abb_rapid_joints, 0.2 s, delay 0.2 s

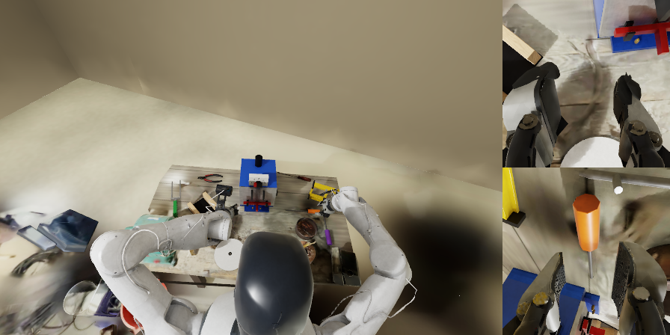R joints 34 -52 -50 -62 141 53 -2, 587 -307 63, 29 25 -92, -95 -1 -30, 39. L joints -69 -56 54 -125 -74 41 7, 484 158 203, 77 -5 -64, -5 -100 1, 40. Camera -42 31 1106, 65 4 -76, 9 -100 2
T_ROB_R: MoveAbsJ [33.7,-52.0,-49.6,-62.0,140.8,53.3,-2.5], vmax, fine, tool0;
T_ROB_R: g_MoveTo 39.1;
T_ROB_L: MoveAbsJ [-68.9,-56.2,54.3,-125.2,-74.2,41.5,6.7], vmax, fine, tool0;
T_ROB_L: g_MoveTo 40.3;

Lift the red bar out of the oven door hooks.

T_ROB_R: MoveAbsJ [35.1,-53.5,-53.2,-62.1,142.1,52.2,-0.6], vmax, fine, tool0;
T_ROB_R: g_MoveTo 39.8;
T_ROB_L: MoveAbsJ [-62.1,-67.4,50.8,-119.8,-85.3,41.2,14.6], vmax, fine, tool0;
